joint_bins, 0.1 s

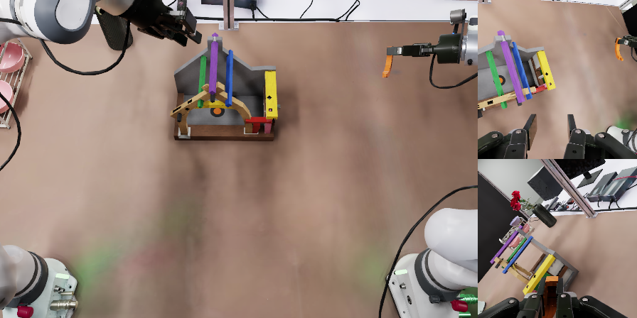R joints -26 1 11 -130 74 109 -83, 561 -446 316, 31 86 -40, 59 -51 -63, 14. L joints -55 -15 13 -114 -22 130 -15, 427 91 507, 16 -59 -79, -33 -79 52, 39. Camera -188 0 1147, 45 -2 -89, -1 -100 1

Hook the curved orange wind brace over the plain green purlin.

130 126 129 125 135 125 124 0 128 130 128 128 128 130 128 115
